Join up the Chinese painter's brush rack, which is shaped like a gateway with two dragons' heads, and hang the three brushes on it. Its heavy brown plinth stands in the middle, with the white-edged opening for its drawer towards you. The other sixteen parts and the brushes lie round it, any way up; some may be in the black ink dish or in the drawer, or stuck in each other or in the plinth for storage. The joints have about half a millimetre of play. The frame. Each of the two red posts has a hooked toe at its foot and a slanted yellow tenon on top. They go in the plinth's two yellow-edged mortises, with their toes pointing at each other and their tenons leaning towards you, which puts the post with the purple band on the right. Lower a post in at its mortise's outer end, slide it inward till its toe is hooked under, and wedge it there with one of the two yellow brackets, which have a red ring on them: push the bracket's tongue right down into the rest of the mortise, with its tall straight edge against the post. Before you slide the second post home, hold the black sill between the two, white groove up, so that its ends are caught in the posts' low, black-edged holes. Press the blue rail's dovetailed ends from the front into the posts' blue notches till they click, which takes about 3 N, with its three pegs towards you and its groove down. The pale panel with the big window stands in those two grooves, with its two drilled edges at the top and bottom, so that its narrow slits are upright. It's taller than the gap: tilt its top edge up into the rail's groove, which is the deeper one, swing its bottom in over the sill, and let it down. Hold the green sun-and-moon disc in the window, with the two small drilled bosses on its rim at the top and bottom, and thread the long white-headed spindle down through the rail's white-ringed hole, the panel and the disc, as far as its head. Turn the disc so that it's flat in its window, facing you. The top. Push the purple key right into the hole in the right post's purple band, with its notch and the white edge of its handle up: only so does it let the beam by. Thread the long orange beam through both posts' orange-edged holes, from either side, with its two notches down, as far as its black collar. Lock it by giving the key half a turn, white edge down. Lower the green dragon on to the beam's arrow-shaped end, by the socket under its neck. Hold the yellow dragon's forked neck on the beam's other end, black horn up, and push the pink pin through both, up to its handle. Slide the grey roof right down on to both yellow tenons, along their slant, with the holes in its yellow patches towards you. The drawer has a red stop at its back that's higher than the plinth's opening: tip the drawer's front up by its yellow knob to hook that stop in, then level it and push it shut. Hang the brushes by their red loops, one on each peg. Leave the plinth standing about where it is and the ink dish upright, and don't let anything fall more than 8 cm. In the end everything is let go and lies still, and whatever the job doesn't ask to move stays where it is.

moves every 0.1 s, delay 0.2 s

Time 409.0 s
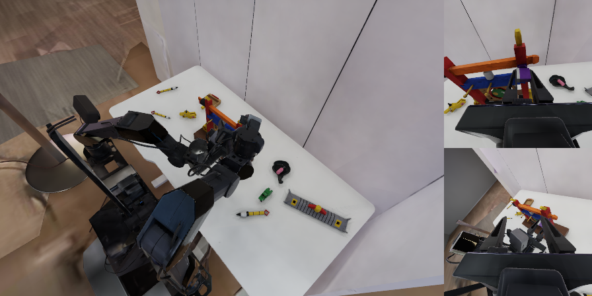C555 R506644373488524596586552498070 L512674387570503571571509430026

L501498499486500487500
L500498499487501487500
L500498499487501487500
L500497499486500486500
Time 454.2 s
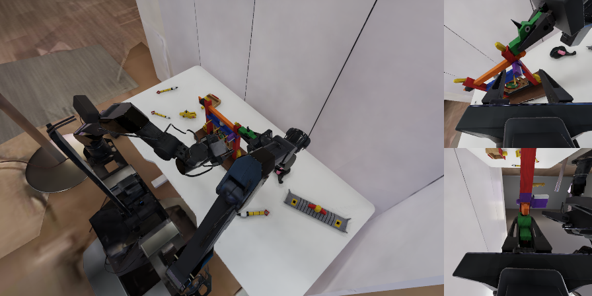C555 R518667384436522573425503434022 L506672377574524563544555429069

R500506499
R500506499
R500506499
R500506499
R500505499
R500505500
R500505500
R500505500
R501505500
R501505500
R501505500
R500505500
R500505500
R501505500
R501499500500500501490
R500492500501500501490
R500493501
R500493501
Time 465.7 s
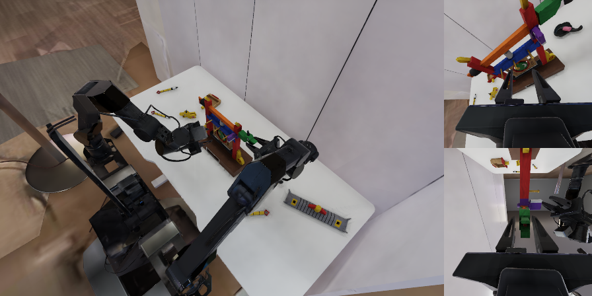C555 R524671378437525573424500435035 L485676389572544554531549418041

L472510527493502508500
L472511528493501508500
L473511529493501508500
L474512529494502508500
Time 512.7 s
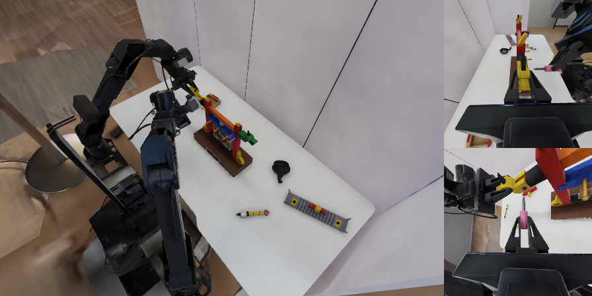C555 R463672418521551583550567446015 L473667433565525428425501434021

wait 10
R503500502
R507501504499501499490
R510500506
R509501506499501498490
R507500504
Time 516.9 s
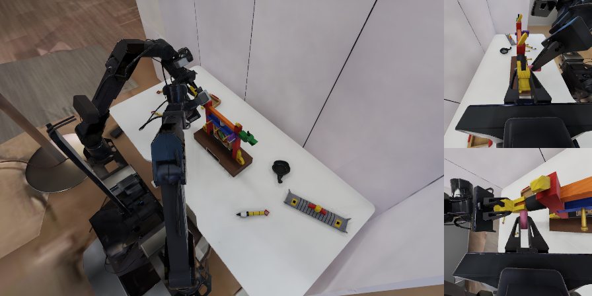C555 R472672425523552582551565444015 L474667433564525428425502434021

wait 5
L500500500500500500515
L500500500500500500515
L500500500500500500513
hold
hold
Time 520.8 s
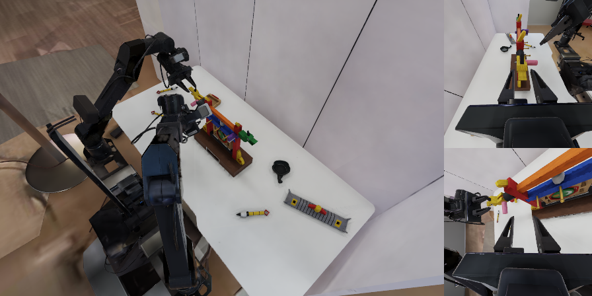C555 R476669402531557576544562435040 L469666438564526428425501434035

R521506468495508500500
R522508468494508500500
R523509469494508499500
R524509470495508499500
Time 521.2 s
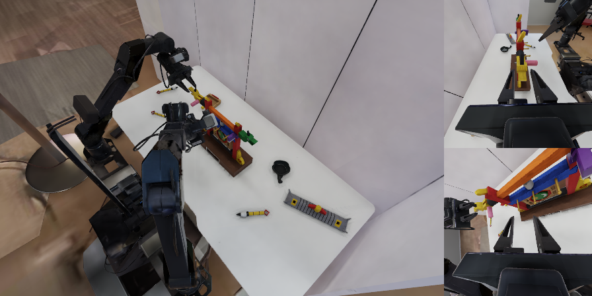C555 R484672390538563567537556426040 L469666438564526428425501434035

R525510471495509499500
R525510471494509499500
R526511472494508500500
R527511473494509500500
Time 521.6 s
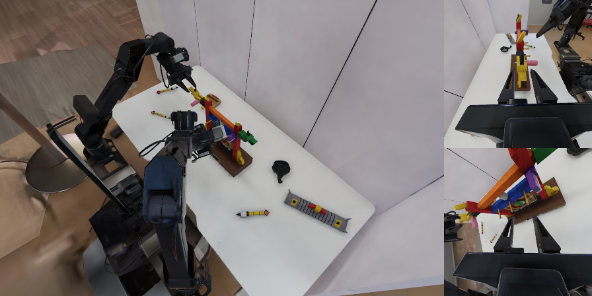C555 R493676380546567558529550418040 L469666438564526428425501434035

R527510474494509499500
R527511475494509499500
R529511474494509499500
R529512475494508499500
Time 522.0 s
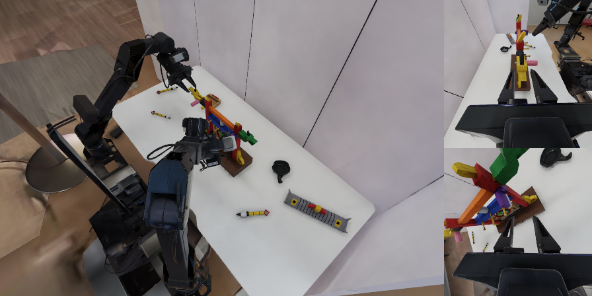C555 R503680370552571547519544412040 L469666438564526428425501434035

R529512476494508499500
R530513477494509500500
R530514478494509500500
R531514479494509499500
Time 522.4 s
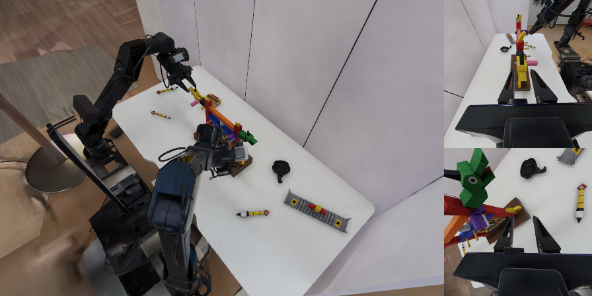C555 R515684362558574536509537408040 L469666438564526428425501434035

R532515479493509499500
R531513481494509500500
R532513482494509500500
R533513483494509499500
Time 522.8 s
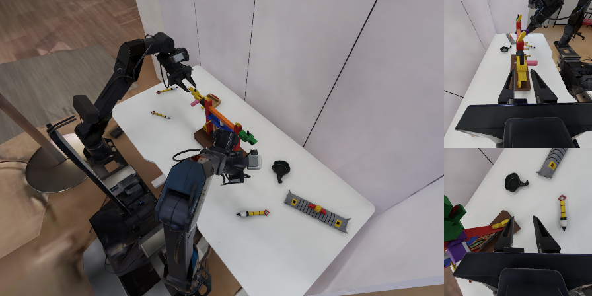C555 R526689354561576523498530405040 L469666438564526428425501434035

R532513483494509499500
R533514484494509500500
R534514485494509500500
R533514485494509499500
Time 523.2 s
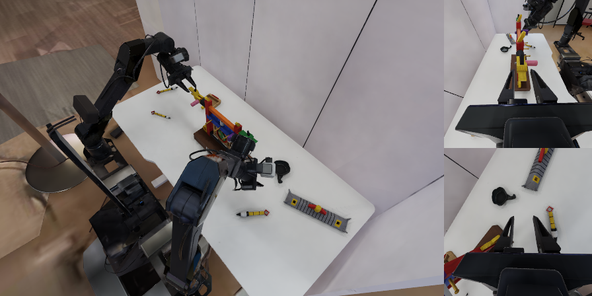C555 R539693348564576510487523404040 L469666438564526428425501434035

R533514486494509499500
R534514487494509500500
R534514488494508500500
R535514488494508500500
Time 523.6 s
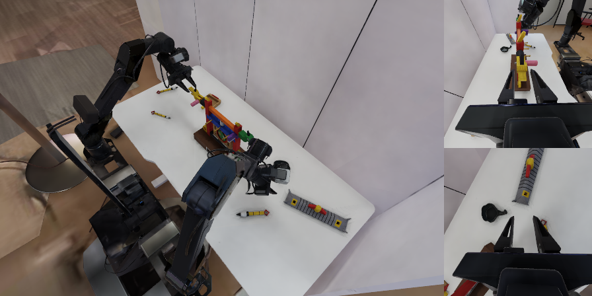C555 R551698342565576496476516404040 L469666438564526428425501434035

R535514489495508500500
R535514490495508500500
R535515491494508500500
R534515493495508499500
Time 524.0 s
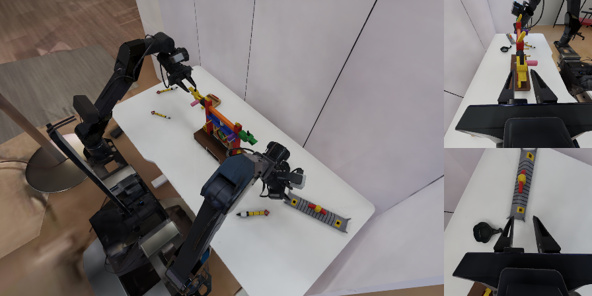C555 R565703338564576484465509407040 L469666438564526428425501434035

R530514494496507499500
R521510496497505500500
R517508497497503500500
R516507498498503500500
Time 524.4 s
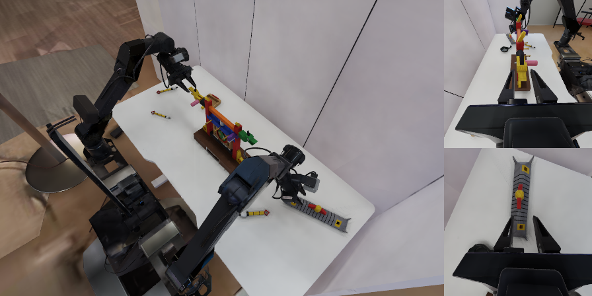C555 R576708336562574474457504410040 L469666438564526428425501434035

R514507497498503500500
R512506497
R509505498499501499500
R508504499499501499500
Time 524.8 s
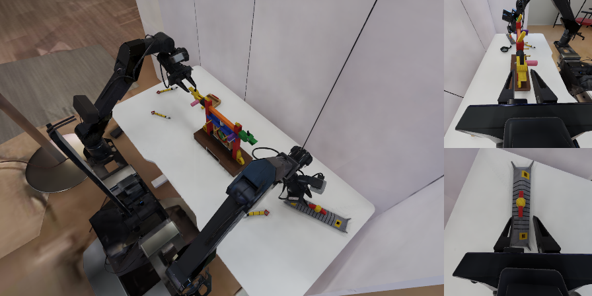C555 R581710335561573470454502411040 L469666438564526428425501434035

R508504499498501500500
R508504499
R508505498499502500500
R505503499
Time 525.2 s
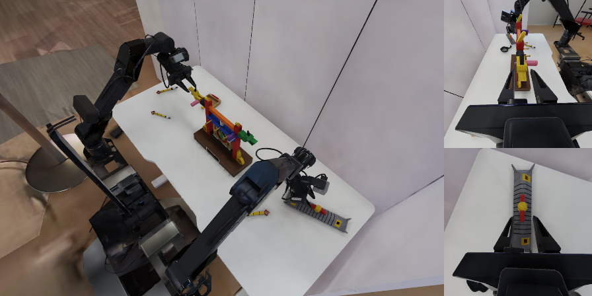C555 R584711335561573469453502412040 L469666438564526428425501434035

R502502499
hold
hold
hold
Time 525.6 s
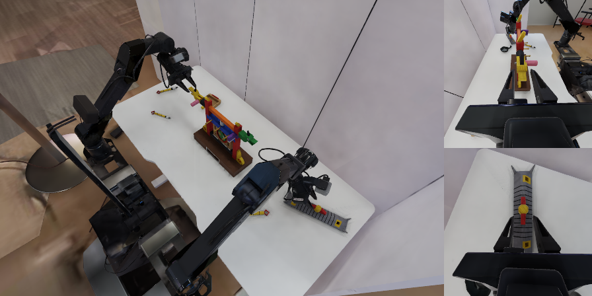C555 R585712334560573467452501412040 L469666438564526428425501434035

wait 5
R505505498
R509509497
R510512496
R508511496
R507508497
R506506498
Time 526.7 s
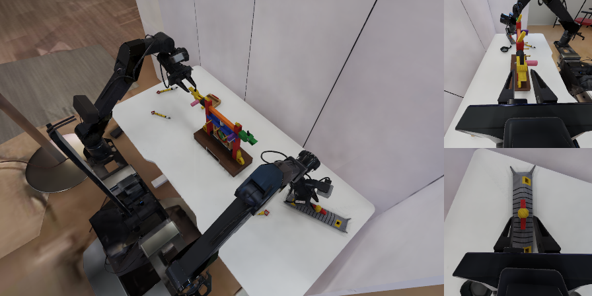C555 R588716333561572467451500413040 L469666438564526428425501434035

R505507497
R505506498
R506506497
R504505498
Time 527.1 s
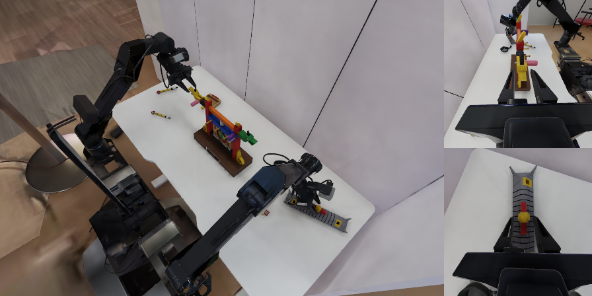C555 R590717332561572467451501413040 L469666438564526428425501434035

R503503499500500501461
R501501501500499500461
R501501501500499500474
R500500501501500500479
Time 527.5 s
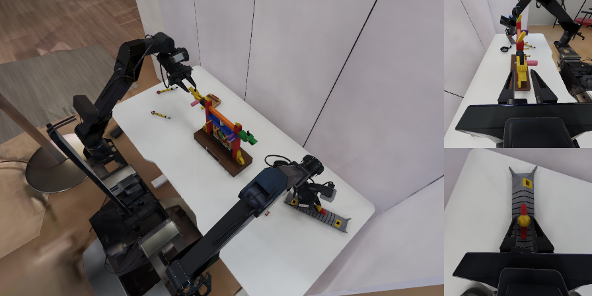C555 R591719331561572467452500413022 L469666438564526428425501434035

R500500501501500500479
R500500500500500500479
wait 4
R499486501 L504488499499499500500
R498472501 L508475499498498501500
R488465506504498501490 L518468491497495502500
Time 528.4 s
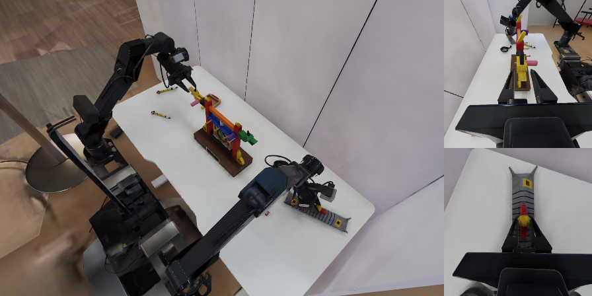C555 R590718331560573467452500412022 L469665438565525428426500433035

R481461513509497499490 L525467483496493503500
R474464513511497500490 L523471472496492503500
R471470515510496501490 L521473466495490503500
R472473514510496502490 L520477464493488503500
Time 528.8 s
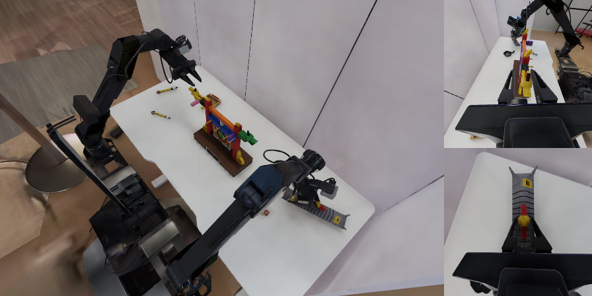C555 R584707333558577475453506412022 L477655436569524432431493428035

R472473514510497502490 L516481459492487502500
R471472514510497502490 L511484456492486502500
R472473515509497501490 L507488455492487501500
R472474515509497501490 L501493457493490500500
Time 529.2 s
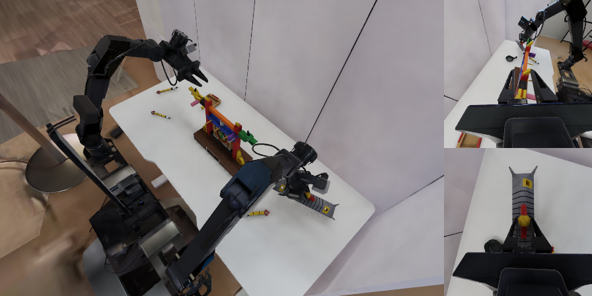C555 R573699338555582488456516412022 L484650426578522442444482419035

R470475515509497502490 L498499463494490501500
R470476515509497502490 L497502467494490503500
R470476515509497502490 L494504466493490502500
R470476515508497502490 L492504465494490501500
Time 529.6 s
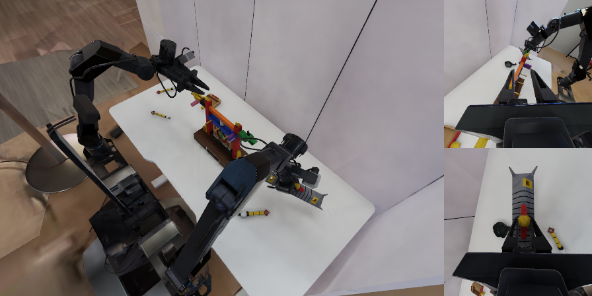C555 R562691344552585500458526413022 L485648411586519453458474413035

R470477514508497502490 L491507465494491501500
R470477515508497502490 L490508465494491501500
R468478515507498503490 L488509466494490501500
R468479515507498503490 L487510466494490501500
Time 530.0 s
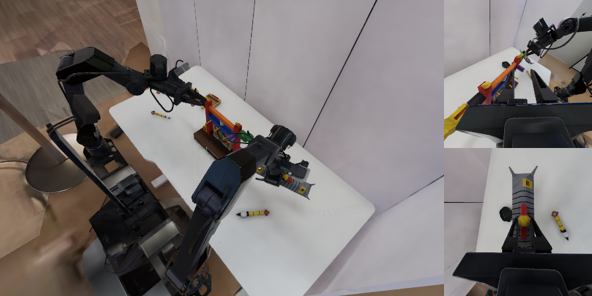C555 R551683349548587510458533415022 L483650400593516466472466410035

R467480516506498502490 L487512466494490500500
R466481515505498502490 L487514466493490500500
R466483515505498502490 L487516466493491501500
R465487514503499502490 L487517466494491500500
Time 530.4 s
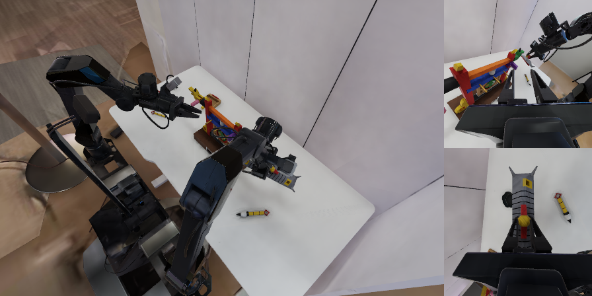C555 R538678353543589516457536417022 L479654388597513480488458410035

R464490514502499503490 L487518466494490500500
R464492514501499502490 L488521468494491501500
R466499512500500502490 L490521469494492500500
R465505512498500502490 L491521471494491499500
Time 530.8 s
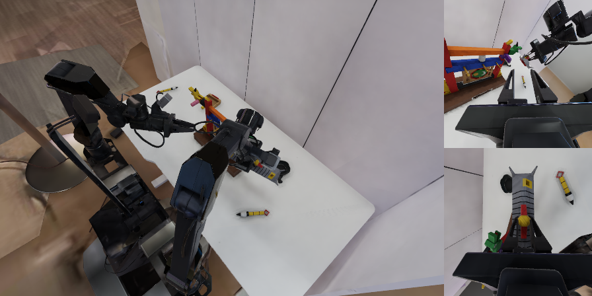C555 R525675358538591518454536418022 L475658377599511495501450414035

R465509511496500502490 L491522470495491500500
R466515511495500501490 L493523471494491499500
R468520511494501501490 L496521472493490498500
R471521509494501501490 L498522474494491498500
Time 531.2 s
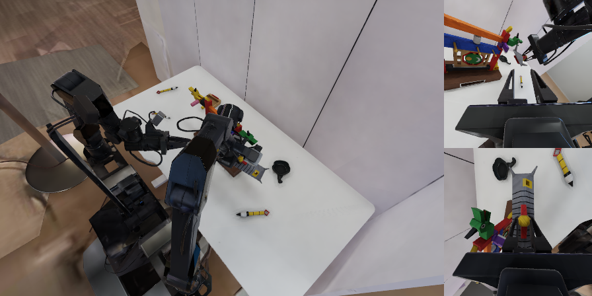C555 R512678362536592514451531419022 L472665367599508509512442419035

R483513506496500500490 L502523472493490497500
R494503504 L506527473492487496500
R500497502 L505522479495492498500
R500497501 L511522482494492497500
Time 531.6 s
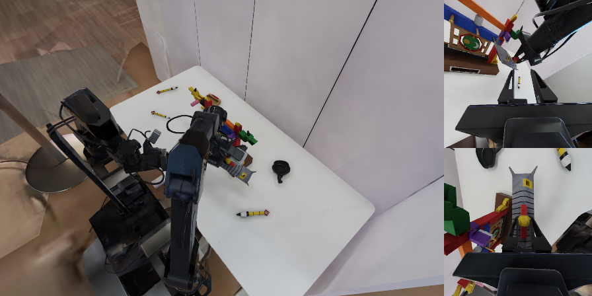C555 R504685364535593508450525417022 L472673358597505525522434428035

R500498500 L517521486491488495500
R500497500 L516521487494491497500
R500498500 L520522492495493497500
L527517498493490495500
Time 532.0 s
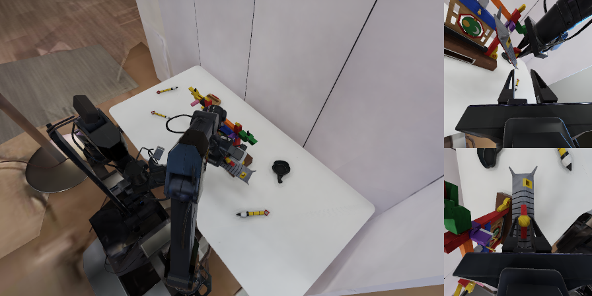C555 R505684364535593508450526417022 L477682352593504535527428437035

L528518500493490495500
L530517506495492497500
L533513509495493496500
L533510512495493496500
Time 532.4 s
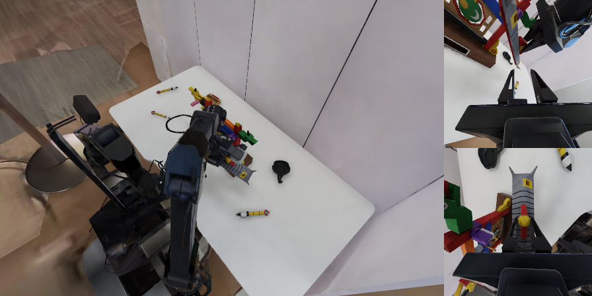C555 R505684364536593508450526417022 L487688351590502544529421446035

L523509509496495497500
L518506508497497498500
L517503507498498498500
L516503508
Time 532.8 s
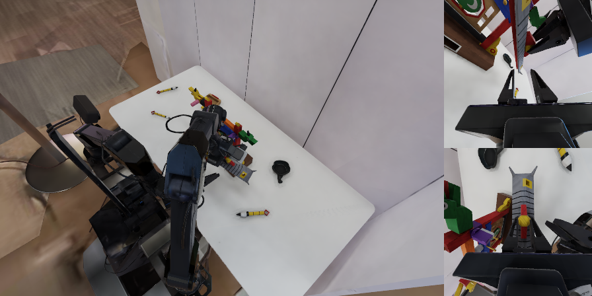C555 R505684364536593508450526417022 L497691354587501550529417452035

L514503508499498499500
L511503506
L509502504
L508502504499499499500
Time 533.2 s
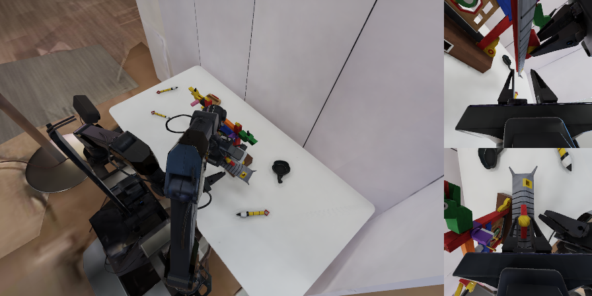C555 R505684364536593508450526417022 L502691356586500552529416454035

L508501505
L508502505
L508502504499499500500
L505502503
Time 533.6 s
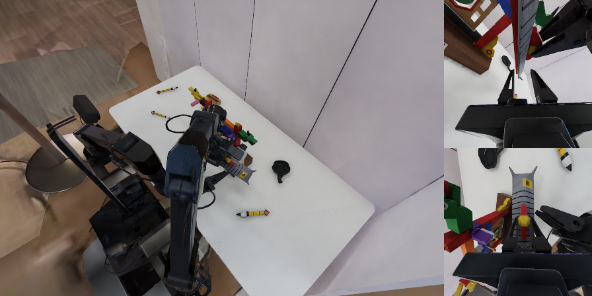C555 R505684364536593508450526417022 L505692357585500552528416454035

L502501502
L500500502
L500501502
L500501502
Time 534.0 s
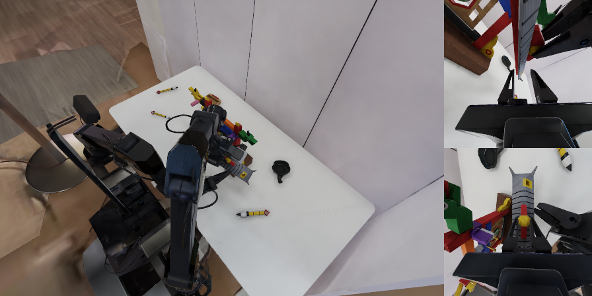C555 R505684364536593508450526417022 L506692357585500553528415455035

L500500502
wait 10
L505502504
L509503507499500499500
L509503507
L508502505
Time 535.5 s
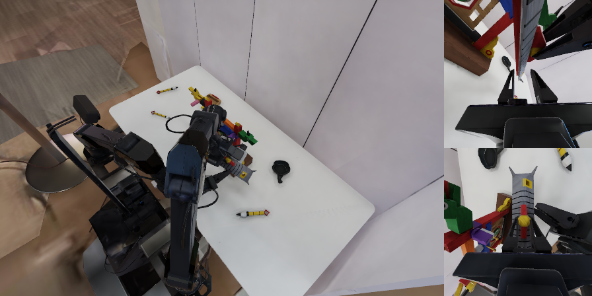C555 R505684364536593508450526417022 L507692359585500553528415456035

L508501503
L508500503
L507500504
L507500503
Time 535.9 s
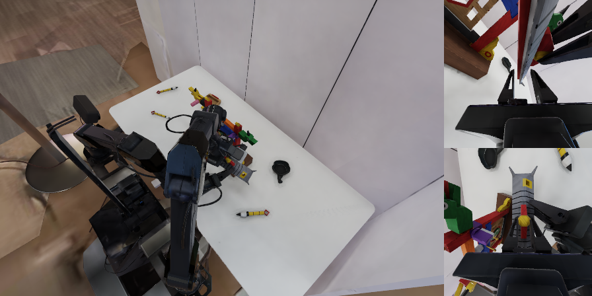C555 R505684364536593508450526417022 L510693361585500553528415456035

L507500503
L506500503
L503500501500500500465
L502500500500501500465
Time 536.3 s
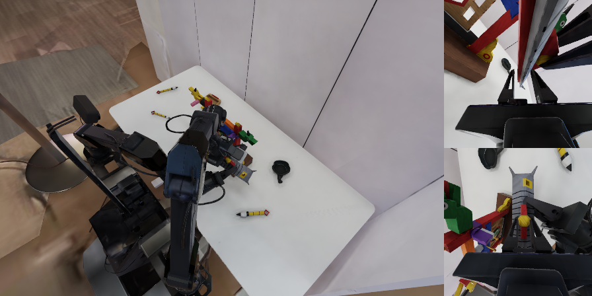C555 R505684364536593508450526417022 L512693362585500553528415456035

L501501500500500501477
L501500500500500501477
L501500500500500500477
hold
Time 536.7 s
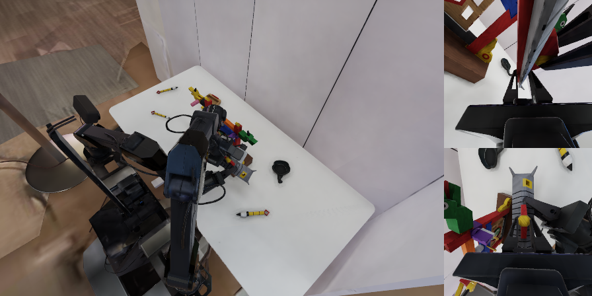C555 R505684364536593508450526418022 L512693362585500553528414456024

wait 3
R500500501500500500514
R500500501500500500513
R500500500500500500511
L500498498
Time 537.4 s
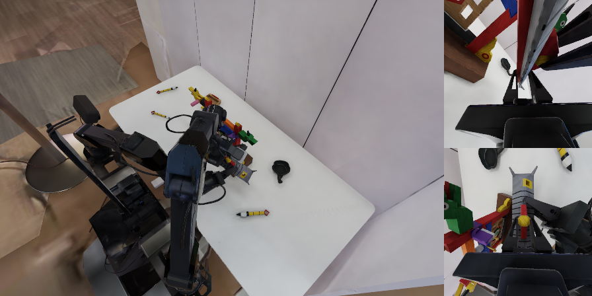C555 R505684364536593508450527418033 L513694363585501553528415456024

L499495496
L499495497
L500495498
L500497498
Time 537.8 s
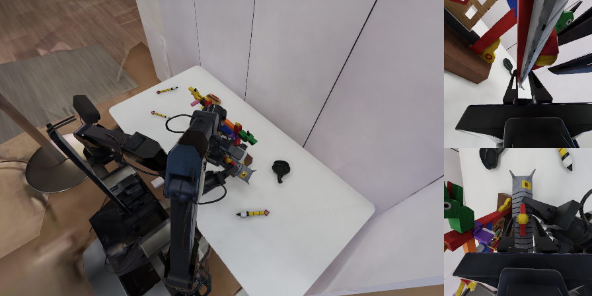C555 R505684364536593508450527418033 L513694363584501554529415456024

hold
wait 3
R496489499
R492479498
R489473501
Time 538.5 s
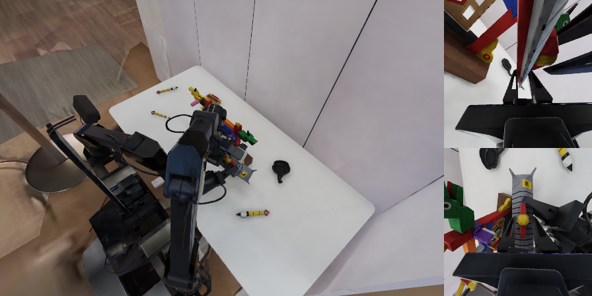C555 R505683363536593507450525417033 L513693363585501553528415456024

R489473501
R493484501
R497494501
hold
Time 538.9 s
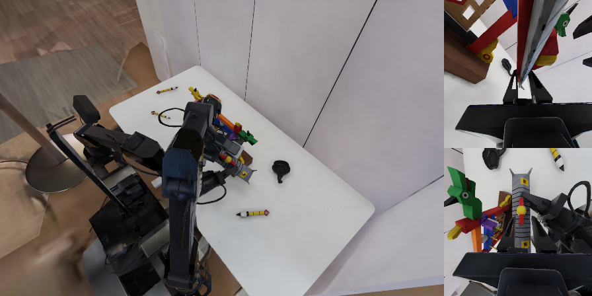C555 R501674363536593509450527418033 L513693363585501553528415456024

hold
hold
R495489499502496496537
R490478497504491492537
R486475497506489489524 L488492502499501499490
